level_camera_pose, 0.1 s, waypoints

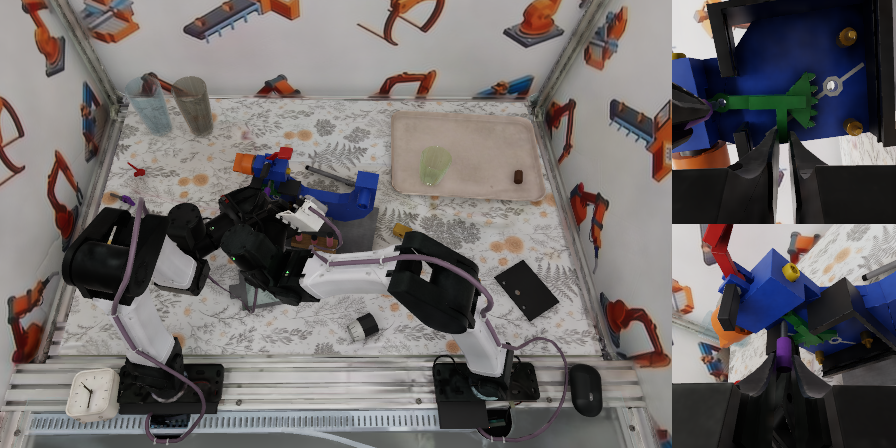R -120 775 492, 9 9 99, 67 73 -13, 11. L -152 823 544, 76 8 65, -12 99 2, 7. Camera 954, 2 87 49, 100 -2 0
R470694373509509599567573487011 L462706386576508565488599502007

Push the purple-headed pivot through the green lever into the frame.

R470693374509509599567573487000 L462706386576508565488599502000
